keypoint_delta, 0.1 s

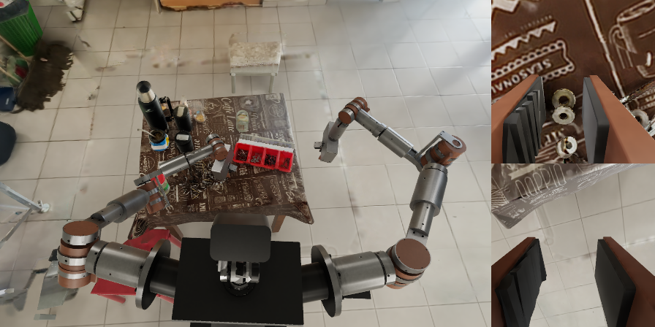R 355 1149 641, -5 100 2, 20 -1 98, 30. L -62 1317 627, 19 98 -5, -30 1 -96, 21. Camera 1332, 1 89 46, 100 -2 0

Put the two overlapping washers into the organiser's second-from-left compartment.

R500500500500500500500500500 L500502500503499506500499496
